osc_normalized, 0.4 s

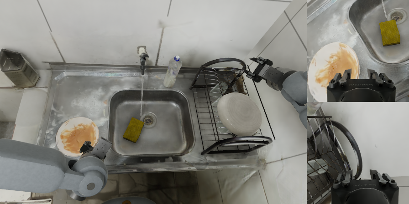R 641 -517 273, 80 -3 -60, 55 -38 75, 44. L 360 129 68, 50 10 -86, -44 -83 -35, 42. Camera 147 -1 864, 46 -14 -88, -6 -99 12

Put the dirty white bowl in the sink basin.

[0.000, 0.000, 0.000, 0.000, 0.000, 0.000, 0.15, 0.010, 0.007, -0.021, 0.008, -0.010, 0.006, 1.00]
